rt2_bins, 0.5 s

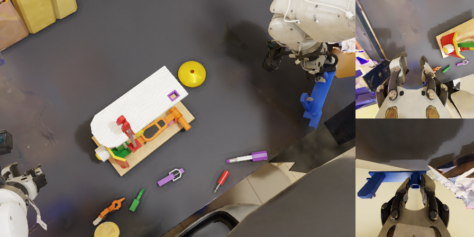R 303 -473 71, -48 -31 -82, 53 -85 1, 26. L 476 247 177, 47 -18 -87, -34 -94 1, 30. Camera 208 46 1001, 22 -15 -96, -56 -83 0

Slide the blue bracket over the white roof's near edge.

0 137 163 143 134 115 117 255 128 128 128 128 128 128 188
